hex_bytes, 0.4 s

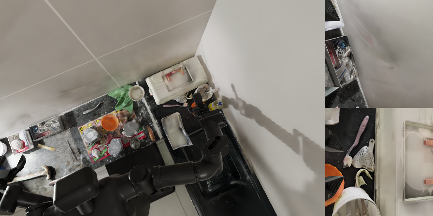R 202 1349 213, -20 90 38, 90 1 44, 43. L -851 1198 -99, -5 58 81, 100 1 5, 103. Camera 1490, 0 99 14, 100 0 0

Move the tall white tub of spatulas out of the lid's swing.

8859DE8017DA7A180FA13800800800800800800000
